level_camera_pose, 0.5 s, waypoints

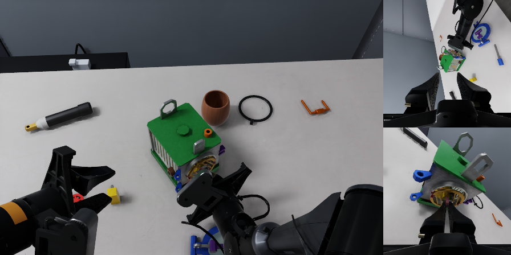R 35 660 347, -28 45 85, 71 -50 50, 6. L -132 451 217, 55 54 64, -20 83 -53, 40. Camera 719, 0 81 59, 100 0 0
R509665337472545585571450550006 L467613304555554564480583447040

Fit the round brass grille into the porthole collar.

R508664339472544585571450549000 L467613304555554564480582447041
